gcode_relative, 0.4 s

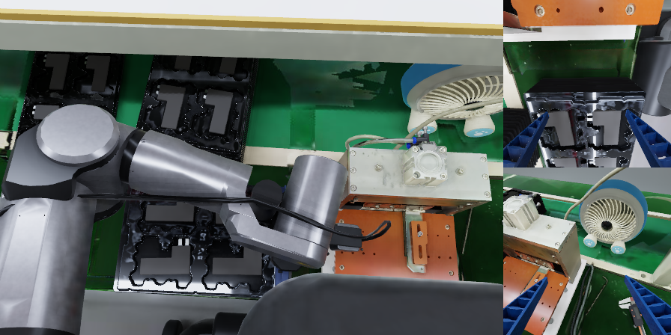R 243 -412 265, 77 31 -57, 36 -93 -1, 101. L 223 -10 139, 0 2 -100, -100 -1 0, 101. Camera 143 38 882, 28 2 -96, 5 -100 0

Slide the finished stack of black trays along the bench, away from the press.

T2 G91 G1 X4.8 Y-25.7 Z-43.2 A2.1 B0.4 C-0.2 S101.0
